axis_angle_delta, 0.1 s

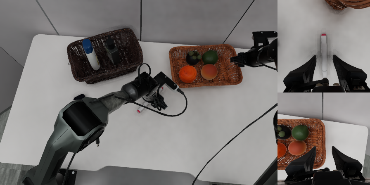R 518 -364 113, 34 5 -94, 15 -99 0, 49. L 361 -6 24, 15 -11 -98, -62 -79 -1, 52. Camera 69 21 855, 35 3 -94, 9 -100 0

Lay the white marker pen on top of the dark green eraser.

right position: 0.0 0.0 0.0; gripper: 4.8
left position: 0.0 0.3 -0.8; rotation: 0.48 0.56 0.67 0.4; gripper: 5.0
